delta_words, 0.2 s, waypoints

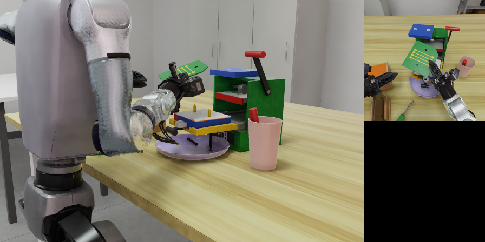R 9 89 884, 36 -29 88, -28 -94 -19, 3. L -106 113 970, 96 25 -10, -6 59 80, 23. Camera 291, 0 22 97, 100 0 0

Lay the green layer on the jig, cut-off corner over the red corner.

R right 0 close 3 L up 6 away 32 tipaway 10 tipleft 6 open 1
